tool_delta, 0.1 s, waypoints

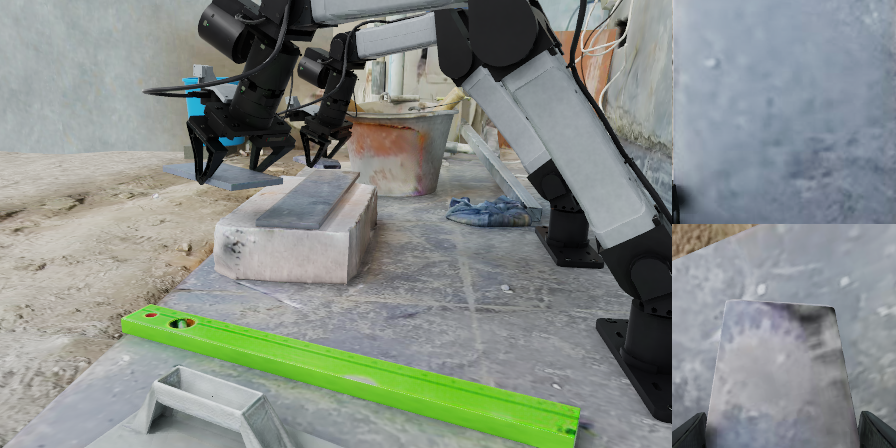R -36 207 1285, -28 94 20, 50 -3 87, 64. L -146 148 811, -40 86 30, 67 5 74, 90. Camera 305, 0 27 96, 100 0 0

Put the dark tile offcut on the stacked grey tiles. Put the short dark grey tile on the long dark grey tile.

R518490458500507495460 L520537485498507500459
